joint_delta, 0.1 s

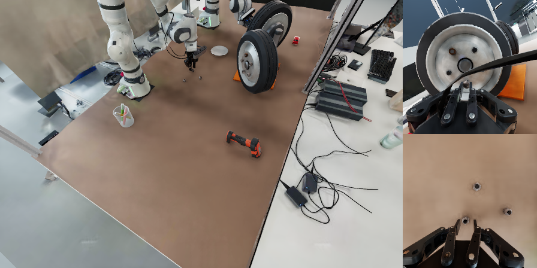R joints 34 8 23 -154 -10 160 76, 205 -175 32, -1 -2 -100, -16 -99 2, 39. L joints 19 24 -27 -153 -149 100 -147, 524 310 151, 81 -59 1, -53 -72 -45, 20. Camera 853 -1130 863, -29 48 -83, 87 50 -2

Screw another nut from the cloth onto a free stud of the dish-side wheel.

R517528477503457533543501 L496514497508479498517480
